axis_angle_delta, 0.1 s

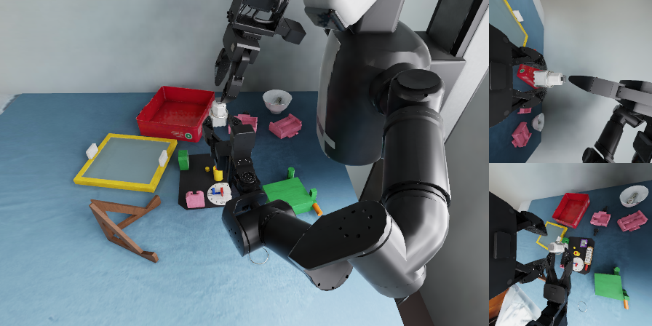R 368 26 333, 37 -12 -92, -25 94 -23, 61. L 377 21 252, 26 -96 12, -96 -28 -9, 46. Camera 315 703 724, -1 -73 -68, -100 1 0

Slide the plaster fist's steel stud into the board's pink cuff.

right position: -0.2 -1.3 0.2; rotation: 0.55 0.83 -0.07 8.3; gripper: 6.1
left rotation: 0.92 -0.36 0.13 0.1; gripper: 0.0
